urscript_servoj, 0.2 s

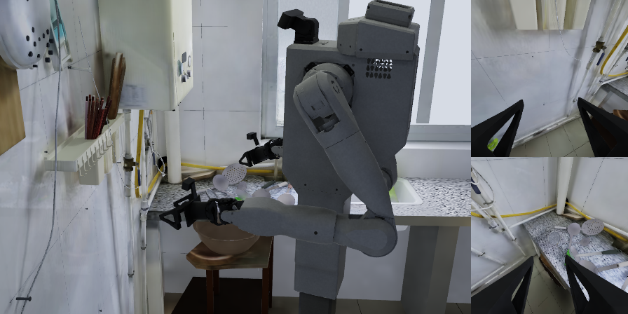R joints 28 0 -13 122 -11 -33 -8, 437 -370 291, 84 -27 -47, -32 -95 -2, 53. L joints -35 8 16 -126 13 14 9, 433 335 363, 98 -2 -18, -2 -100 0, 89. Camera -289 1618 1078, 34 -88 -34, -93 -36 0
servoj([0.4815, -0.0018, -0.2268, 2.1353, -0.1889, -0.5747, -0.1385]) # right
rq_move(105) # right
servoj([-0.6049, 0.1310, 0.2733, -2.2008, 0.2277, 0.2455, 0.1585]) # left
rq_move(2) # left

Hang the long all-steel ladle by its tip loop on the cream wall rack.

servoj([0.4039, 0.0472, -0.3313, 2.0769, -0.2808, -0.6428, -0.2360]) # right
rq_move(101) # right
servoj([-0.6009, 0.1623, 0.3788, -2.1686, 0.3176, 0.1515, 0.2443]) # left
rq_move(3) # left
